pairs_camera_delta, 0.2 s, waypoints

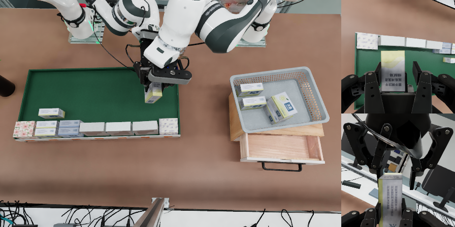R -69 -103 766, 8 98 -20, -91 -1 -41, 34. L -59 -88 728, -31 54 78, -94 -3 -35, 53. Camera 1071, 0 -32 -95

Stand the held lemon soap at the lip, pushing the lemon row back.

R: position x=-8 y=+3 z=-3 rotation rx=+0.0 ry=+2.0 rz=+1.4 grip=-33 | L: position x=+10 y=-11 z=-16 rotation rx=+0.0 ry=+0.0 rz=-0.1 grip=+35
